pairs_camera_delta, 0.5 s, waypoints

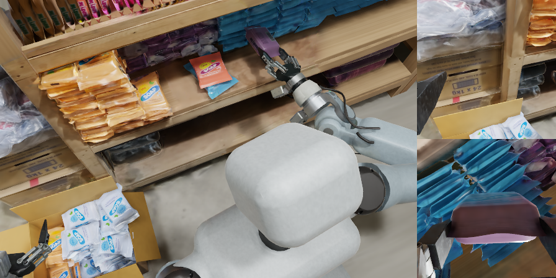R 173 -271 1027, -57 -78 25, -69 29 -66, 76. L -414 184 770, -11 -74 66, 99 -9 7, 101. Camera 1458, 0 -44 -90

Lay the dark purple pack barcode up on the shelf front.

R: position x=+48 y=-15 z=+20 rotation rx=+6.7 ry=+18.2 rz=-2.4 grip=-41
